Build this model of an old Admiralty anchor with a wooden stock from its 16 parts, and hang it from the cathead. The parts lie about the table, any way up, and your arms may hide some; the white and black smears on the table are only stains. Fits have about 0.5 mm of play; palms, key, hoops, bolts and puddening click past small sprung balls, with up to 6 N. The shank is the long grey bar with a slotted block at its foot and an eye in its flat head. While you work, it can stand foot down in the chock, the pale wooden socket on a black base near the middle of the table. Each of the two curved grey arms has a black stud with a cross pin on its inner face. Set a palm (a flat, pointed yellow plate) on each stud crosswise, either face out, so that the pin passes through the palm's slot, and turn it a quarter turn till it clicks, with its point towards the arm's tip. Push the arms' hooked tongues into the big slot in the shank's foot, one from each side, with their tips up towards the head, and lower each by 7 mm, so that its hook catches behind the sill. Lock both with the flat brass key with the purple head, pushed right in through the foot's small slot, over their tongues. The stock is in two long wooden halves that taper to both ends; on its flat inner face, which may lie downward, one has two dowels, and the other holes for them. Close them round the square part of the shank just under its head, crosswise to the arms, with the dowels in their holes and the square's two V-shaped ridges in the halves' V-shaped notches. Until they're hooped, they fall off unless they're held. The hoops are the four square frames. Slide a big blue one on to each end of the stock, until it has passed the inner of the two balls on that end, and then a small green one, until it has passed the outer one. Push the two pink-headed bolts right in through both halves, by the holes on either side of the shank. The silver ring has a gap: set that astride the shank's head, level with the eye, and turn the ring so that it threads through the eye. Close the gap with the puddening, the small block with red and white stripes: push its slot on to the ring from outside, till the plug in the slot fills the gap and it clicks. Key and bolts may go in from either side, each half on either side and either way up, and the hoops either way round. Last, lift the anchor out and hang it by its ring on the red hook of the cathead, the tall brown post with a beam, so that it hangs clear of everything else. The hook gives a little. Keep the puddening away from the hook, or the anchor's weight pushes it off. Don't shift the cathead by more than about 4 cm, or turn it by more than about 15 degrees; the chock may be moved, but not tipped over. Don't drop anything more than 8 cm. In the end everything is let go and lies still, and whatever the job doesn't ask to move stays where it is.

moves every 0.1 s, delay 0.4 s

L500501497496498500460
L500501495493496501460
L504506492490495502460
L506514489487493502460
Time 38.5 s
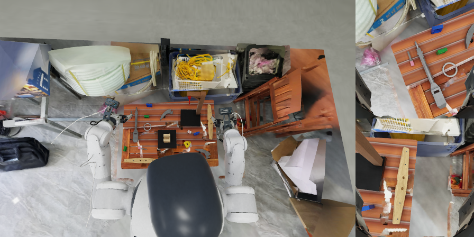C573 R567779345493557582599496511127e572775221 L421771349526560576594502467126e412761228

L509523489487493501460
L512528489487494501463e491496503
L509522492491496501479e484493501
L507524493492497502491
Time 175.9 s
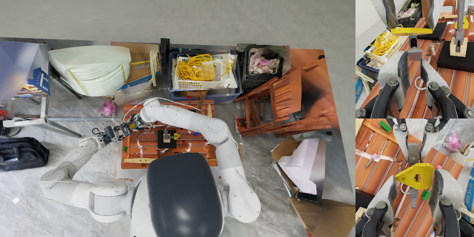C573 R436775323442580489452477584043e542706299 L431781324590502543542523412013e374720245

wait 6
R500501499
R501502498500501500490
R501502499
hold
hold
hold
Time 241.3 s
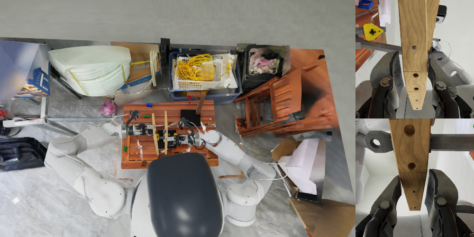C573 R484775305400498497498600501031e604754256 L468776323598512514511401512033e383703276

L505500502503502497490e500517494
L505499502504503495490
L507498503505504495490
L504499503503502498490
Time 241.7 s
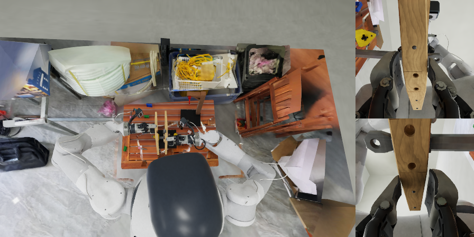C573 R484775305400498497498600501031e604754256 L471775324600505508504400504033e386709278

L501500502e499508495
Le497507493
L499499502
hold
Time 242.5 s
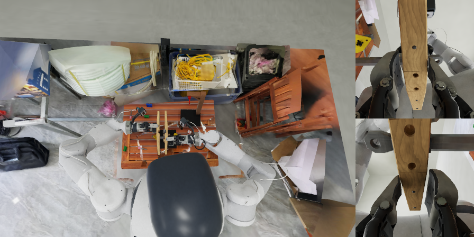C573 R484775305400498497498600501031e604754256 L474774325600498503498400498033e387716276

L508499501500501501490
L508498500e499506495
L509497501501501501490e498508494
L508497502
L505497501
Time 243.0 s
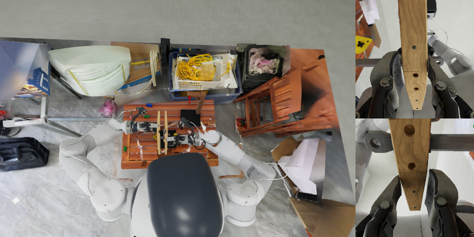C573 R484775305400498497498600501031e604754256 L475775325600499504499400498033e387716277

L503499499
hold
hold
hold
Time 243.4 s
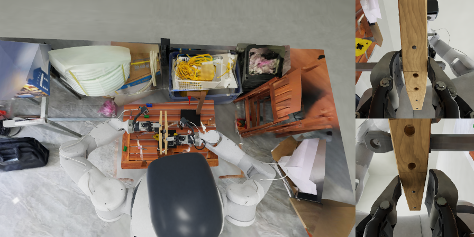C573 R484775305400498497498600501031e604754256 L477774325600501502501400497033e387718275

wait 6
L500499500
L502499500
L503500500
L504500500e499507494
L504500500e499509493
L503498502
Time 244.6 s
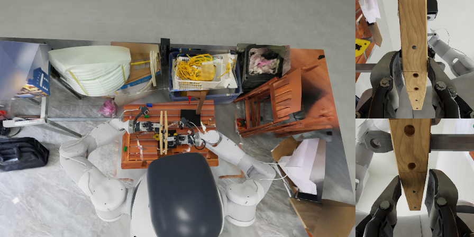C573 R484775305400498497498600501031e604754256 L478774325600501502501400497033e387719275

L505498501
L506498501
L507498500
L508498500
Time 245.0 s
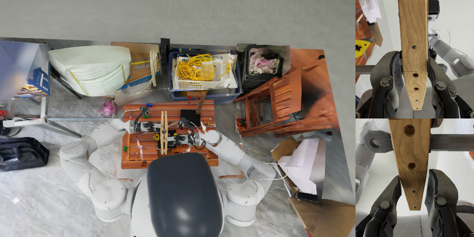C573 R484775305400498497498600501031e604754256 L480775325600501502501400497033e387720274

L509498499e501508496
R499499498 L508498499e501508496
R499499498 L506497498
R499499498 L506497497
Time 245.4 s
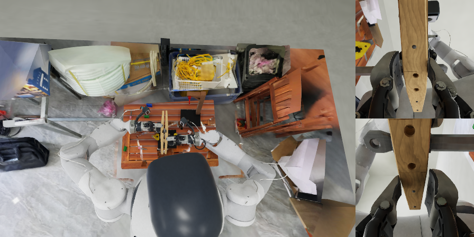C573 R484775305400498497498600501031e604754256 L480775325600501503501400497033e387721274

R499499498 L506497497
R499499498 L505497497
R499499499 L505497497
R499499499 L505497497
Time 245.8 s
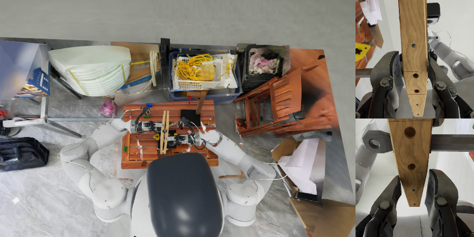C573 R484775305400498497498600501031e604754256 L481775326600502503502400497033e387722273

R499499498 L505497497
R499499499 L505498499
R499499498 L505499500
R499499498 L506499500
R499499499 L506499499
R499499499 L505499499
R499499498 L505499499
R499499498 L504499499
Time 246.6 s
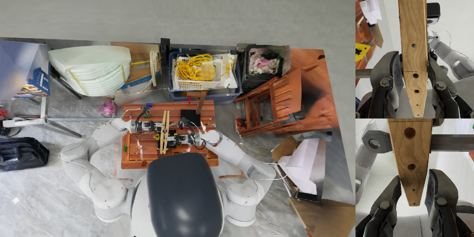C573 R484775305400499497499600501031e604754256 L481775326600501503501400497033e387723273

R499499499 L504499499
R499499499 L504499499
R499499499 L504499498
R499499499 L504499498
R499499499 L504499499
R499499499500498500490 L502499499500499500490
R500499499500497500490 L500498498500498500490
R500499499500496501490 L499498498500497499490
R501499499500496501490 L498498499500497499490
R501499500500496501490 L496498499500497500490
R502499500500496501490 L495498499500496500490e493502488
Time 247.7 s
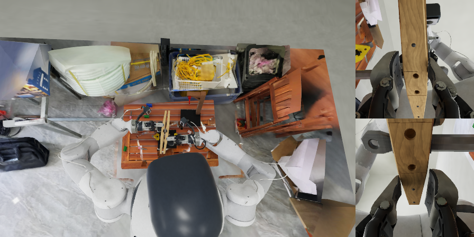C573 R484775305400499496499600501031e604754257 L481775326600502504502400497033e387723273

R502500501500496500490 L495499500500496500490e494503487
R503500502500497500490 L495498501500496500490
R502499502 L497498501
hold
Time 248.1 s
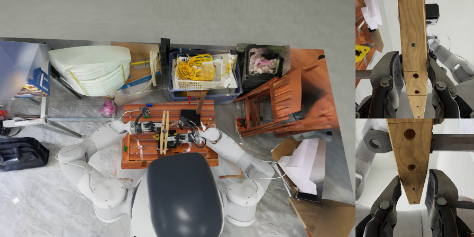C573 R485775304401497490497600501031e602754259 L480774326600501508502400497033e385722271

hold
hold
hold
hold
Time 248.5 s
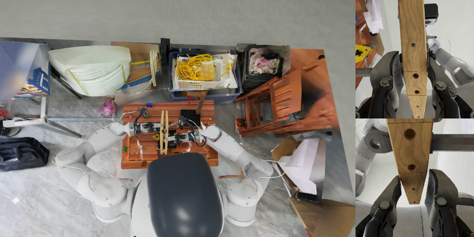C573 R485775304401497487497600500031e601754260 L479774326599501512502400497033e383722267

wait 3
L501500500
L502500500
L503500500
L504500500
L504500500
L504499499e501506496
L503499499e501507495
L503499500
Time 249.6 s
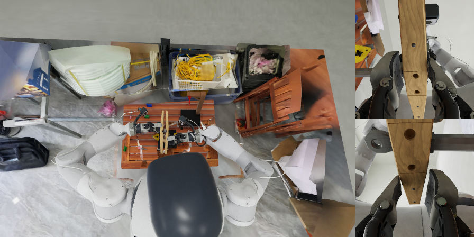C573 R485774305401497487497600500031e602754260 L479774326599502513502400497033e383722267

L504499500
L504499499
L500500500
hold
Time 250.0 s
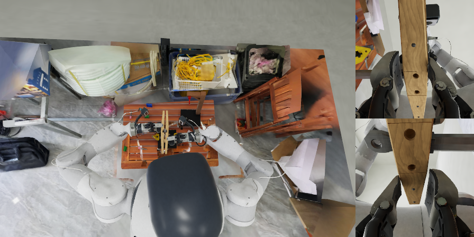C573 R485774305401497487497600500031e602754260 L480774326599502513502400497033e383724266

hold
hold
hold
R499500499500500499490
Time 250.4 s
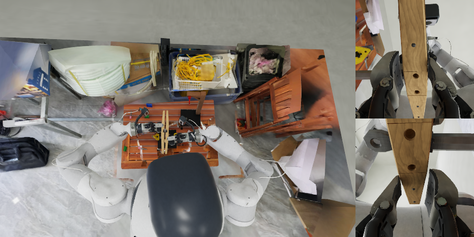C573 R485775305401497487497600500031e602754260 L481774326599502513502400497033e383724266

R499500499500500498490 L499500500
R500500500500500497490
L498501499
L498501499
L499501500
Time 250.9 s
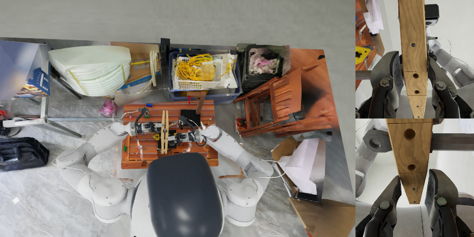C573 R485775305401498487498600500031e602754260 L481774326599502512502400497033e384724266

hold
hold
L499499500
L499499500501499501490
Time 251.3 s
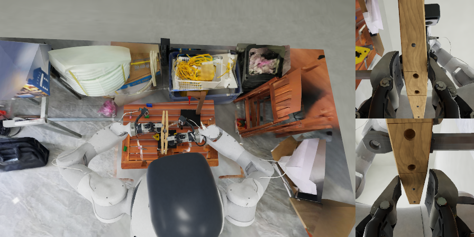C573 R485775305401500487500600500031e602754260 L480774326599501512502400497033e384724266

L500499500
L502498499
L502499500
L502499500
L502500500
L503499500
L503499500
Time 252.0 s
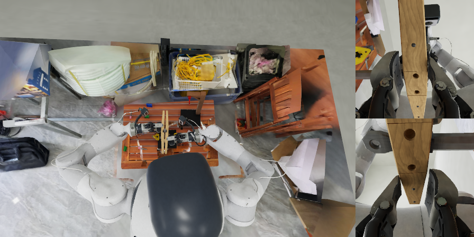C573 R485775305401500487500600500031e602754260 L480774326599502513503400496033e383724266

L504499500e501506497
L504499500e501506497
L504499500
L503499499
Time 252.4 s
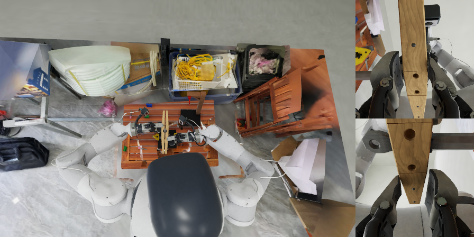C573 R485775305401500487500600500031e602754260 L481774326599502514503400496033e383724266

L503499499
L502499500
hold
hold
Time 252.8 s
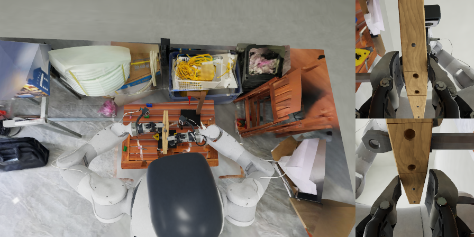C573 R485775305401500487500600500031e602753260 L482774326599502513503400496033e384726265

hold
hold
R499500500 L502500500
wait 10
L502500500500500499515
L502500500500500499515
L501500499500500500512
L498501500
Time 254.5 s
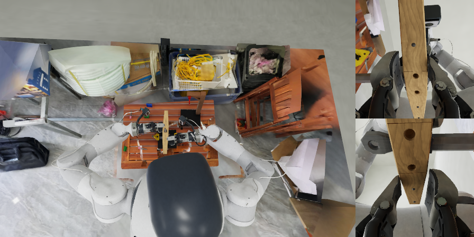C573 R485775305401500487500600500031e602754260 L483774326599502513503400496033e384726265

L498501500
hold
hold
L485501499
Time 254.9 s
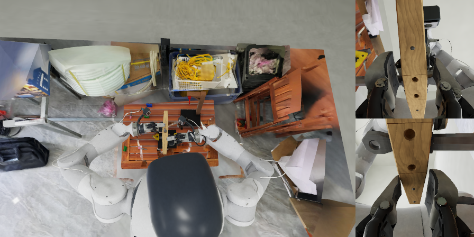C573 R485775305401500487500600500031e602754260 L483774326599501513502400496046e384726266

L472501498
L465504501501499506500
L467506502502498511500
L473504505504497515500
L479505507504497517500
L482506511504498517500
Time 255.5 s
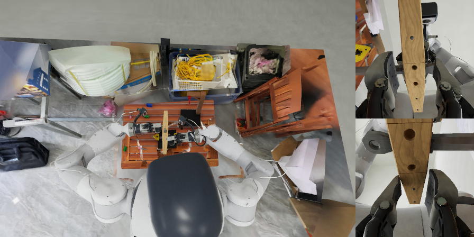C573 R485775305401500487500600500031e602754260 L478773325599501513502400496046e382725264

L483509514505498517500e495491494
L485511518505497517500e497495497
L486512520504496517500
L488514522504497517500
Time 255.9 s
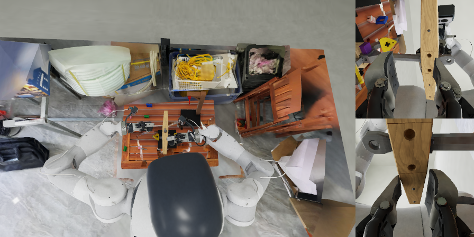C573 R485775305401500487500600500031e602754260 L466777328595524518526404491046e377716260

L489514524505498517500
L491517526505498517500
L490520527505497518500
L492521528505497518500
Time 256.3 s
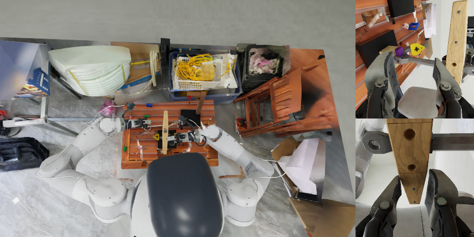C573 R485775305401500487500600500031e602754260 L459784335585547524551415488046e376714260

L493521528504497517500
L494521528504497517500
L494522528504497517500
L496523527504497517500e518514519
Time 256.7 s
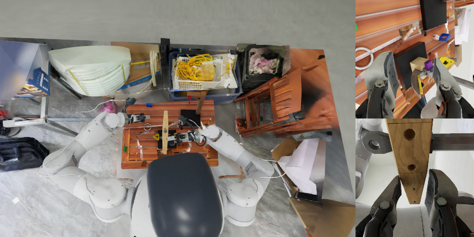C573 R485775305401500487500600500031e602754260 L455791344571564530570430484046e378714264

L496523527504497518500e521515519
L499522523504498516500
L499520519503498514500
L499514514502498511500
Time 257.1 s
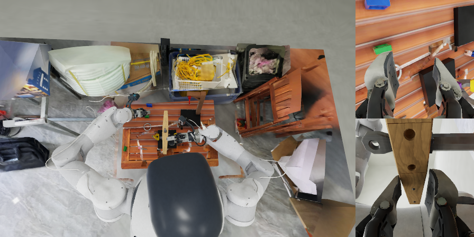C573 R485775305401500487500600500031e602754260 L452801357548579538588454484046e384718272

L499512511502499509500
L499511510503499509500
L499511508502499509500
L500508507501499507500
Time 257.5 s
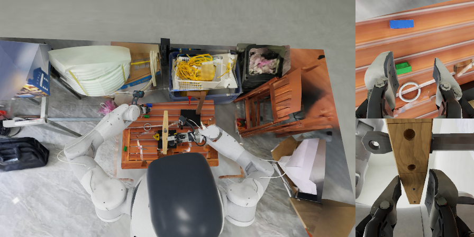C573 R485775305401500487500600500031e602754260 L451809365530585544595474485046e392722279

L499506506501499505500
L498506504501499505500
L499506504501499505500
L500506505502500505500
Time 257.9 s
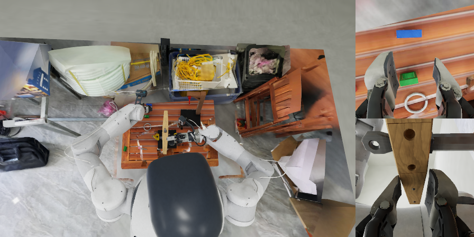C573 R485775305401500487500600500031e602754260 L451814370517586547598488487046e398724283

L499506505502500506500
L499504503501499504500
hold
hold
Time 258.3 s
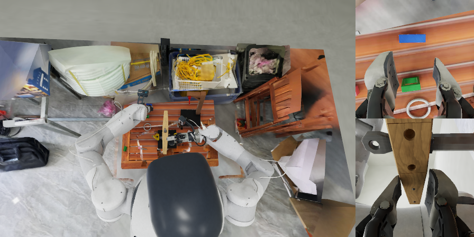C573 R485775305401500487500600500031e602754260 L450816371510587549599495488046e401725285

hold
hold
hold
hold
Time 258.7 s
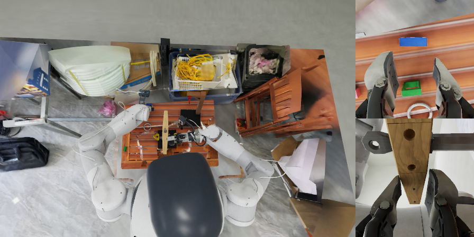C573 R485775305401500487500600500031e602754260 L450818372506586550599500488046e403726286

hold
L500509506500501500511
L500516510499501501511
L498518509499500501507
L498513504
L498511503
L500511503
L501511503
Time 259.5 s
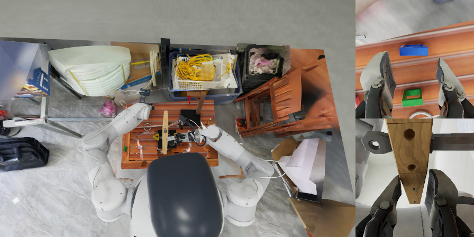C573 R485775305401500487500600500031e602754260 L451821376506586550599500487056e407727288

L500509502
L500508502
L499506501
L500507500
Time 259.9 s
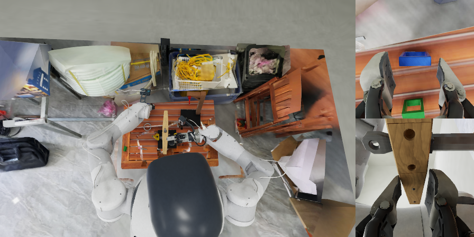C573 R485775305401500487500600500031e602754260 L450825378506586550599500488057e411729289

L500507501
L500507500
L499504500
L500503499
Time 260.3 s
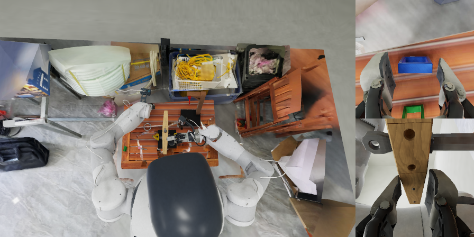C573 R485775305401500487500600500031e602754260 L451827379506586550599500488057e413731289

L501502498
L500502498
L500502498
L500502498
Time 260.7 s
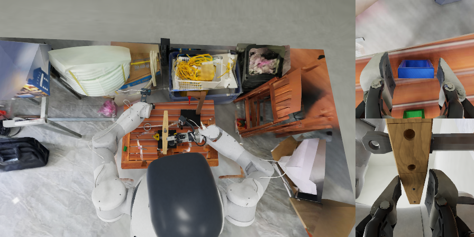C573 R485775305401500487500600500031e602754260 L450828380506586550599500488057e415731290

L500502498
L500502498
L500501498
hold
L500500500500501500466
L501500500500501500466
L500500500500500500478
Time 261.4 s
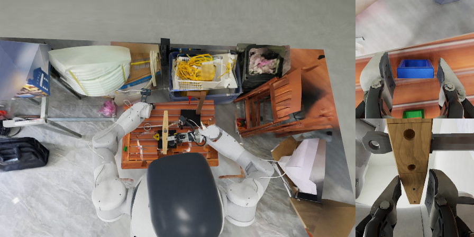C573 R485775305401500487500600500031e602754260 L451829380506586550599500488057e415732290

L499500500500500500482
L499500500500500500482
L499500500500500500482
hold
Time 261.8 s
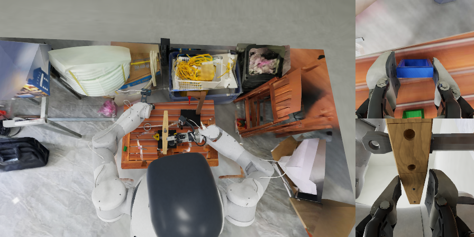C573 R485775305401500487500600500031e602754260 L451829380506587550599500487042e415731290

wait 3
L501488500
L501476500500499499490
L504470502500499491490
L507472501500500483490
L507473500500499482490
L510474499499498482490
L515473498499499481490
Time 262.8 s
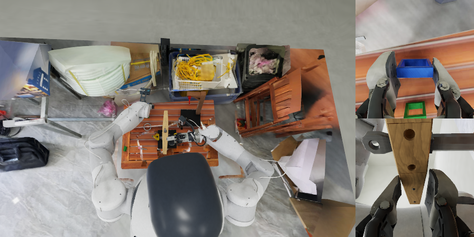C573 R485775305401500487500600500031e602754260 L451824379508587549599498488042e411729289

L514473497499499481490
L516473495499499482490
L519472494499499482490e489506487
L521472494500499481490e491508486
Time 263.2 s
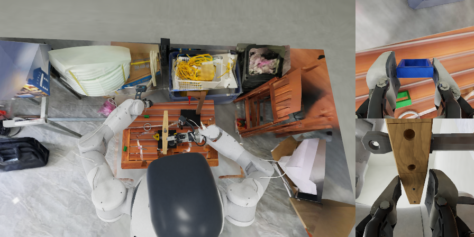C573 R485775305401500487500600500031e602754260 L454813379530582548595472489042e402727285

L522473493500499481490
L521474492499499482490
L522473492499499482490
L521475491499499482490
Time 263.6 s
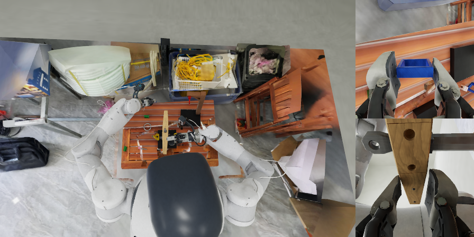C573 R485775305401500487500600500031e602754260 L460803377547574548587451491042e398727281

L522476489499499481490
L521478488499499481490
L520479487500499482490
L518481486500499482490
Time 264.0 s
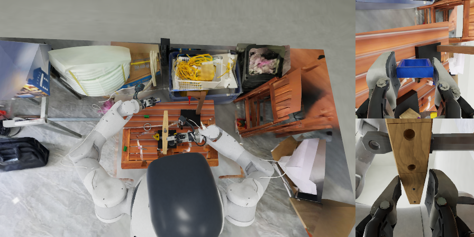C573 R485775305401500487500600500031e602754260 L470791373567558547568427493042e394730276

L518483485499499482490e502516485
L515486484498499482490e503518484
L513487484499500483490
L508493489499500489490
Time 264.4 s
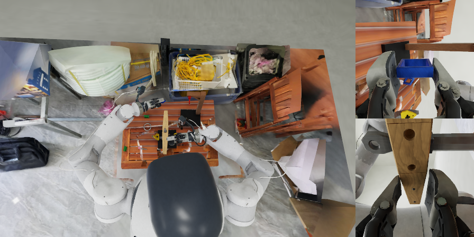C573 R485775305401500487500600500031e602754260 L477783369578541548549413495042e393732273

L506495490499500490490
L506494490500500490490
L505497490499499491490
L504497492499499492490
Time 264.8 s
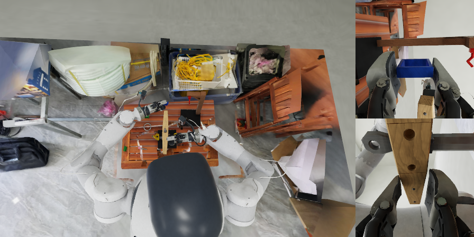C573 R485775305401500487500600500031e602754260 L483777362585520548524403497042e394739266

L503497494500500495490
L502498495500500495490
L502497494500500494490
L502499493499500494490
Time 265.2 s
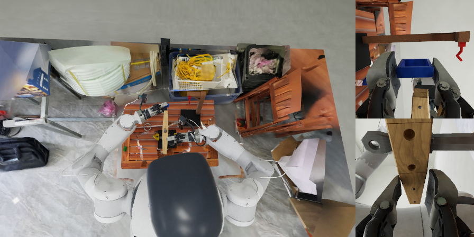C573 R485775305401500487500600500031e602754260 L485775359587510549513401498042e394741264

L501500494499500495490
L500500497
hold
hold
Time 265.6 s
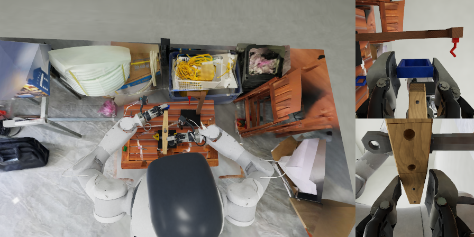C573 R485775305401500487500600500031e602754260 L486774356587502549504400498042e395743262

hold
L500498498
L500498495
L500497493
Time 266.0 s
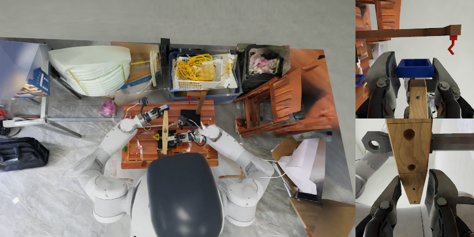C573 R485775305401500487500600500031e602754260 L486774355587500549501400499042e395744261

L499498493501499499490
L500499496
hold
hold
hold
